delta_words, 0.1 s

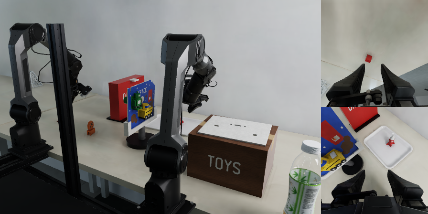R 87 350 1027, -29 81 50, 92 10 38, 64. L -441 396 1215, -28 94 19, -15 15 -98, 44. Camera 491, 0 31 95, 100 0 0

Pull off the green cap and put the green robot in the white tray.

R left 8 up 10 near 42 tipnear 1 ccw 1 tipleft 1 L right 8 up 22 near 8 tipaway 1 ccw 3 tipright 6 open 1
